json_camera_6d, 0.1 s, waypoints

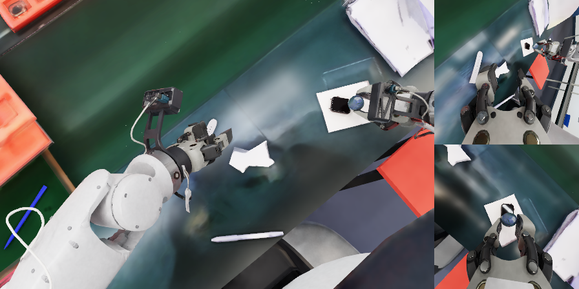R 299 -85 890, -72 -11 69, 17 -99 1, 30. L 0 -16 774, 55 -39 74, 79 -5 -61, 39. Camera 909, 0 -19 -98
{"right": {"position": [0.299, -0.085, 0.890], "rotation": [-0.679, -0.124, -0.724, 0.165, -0.986, 0.014], "gripper": 0.030}, "left": {"position": [0.000, -0.016, 0.774], "rotation": [-0.273, -0.920, -0.283, 0.788, -0.045, -0.613], "gripper": 0.039}}

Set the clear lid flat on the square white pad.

{"right": {"position": [0.314, -0.083, 0.904], "rotation": [-0.686, -0.127, -0.716, 0.167, -0.986, 0.015], "gripper": 0.000}, "left": {"position": [0.000, -0.016, 0.774], "rotation": [-0.274, -0.919, -0.282, 0.789, -0.046, -0.613], "gripper": 0.040}}
